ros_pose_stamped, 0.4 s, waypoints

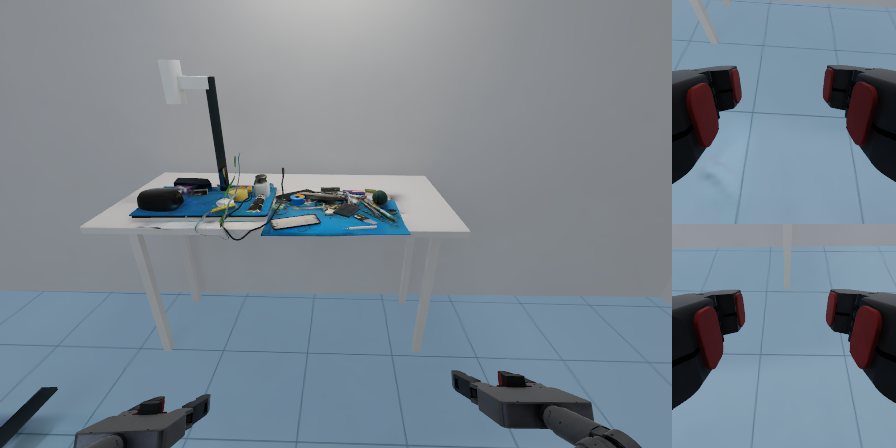R 715 -409 -265, 77 -1 -64, -2 -100 0, 106. L 708 413 -362, 75 0 -67, 0 -100 0, 106. Base. Camera 128 0 493, 90 -1 -45, -1 -100 2
right_pose: {position: {x: 0.7149, y: -0.4091, z: -0.2650}, orientation: {x: 0.906, y: -0.008, z: 0.422, w: 0.002}}
right_gripper: {position: 0.1060}
left_pose: {position: {x: 0.7081, y: 0.4125, z: -0.3622}, orientation: {x: -0.913, y: 0.002, z: -0.408, w: 0.002}}
left_gripper: {position: 0.1060}
base: {forward: 0.0000, left: 0.0000, turn_left: 0.000}

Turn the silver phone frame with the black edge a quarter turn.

right_pose: {position: {x: 0.7150, y: -0.4075, z: -0.2482}, orientation: {x: 0.907, y: -0.008, z: 0.421, w: 0.002}}
left_pose: {position: {x: 0.7078, y: 0.4130, z: -0.3455}, orientation: {x: -0.913, y: 0.002, z: -0.407, w: 0.002}}
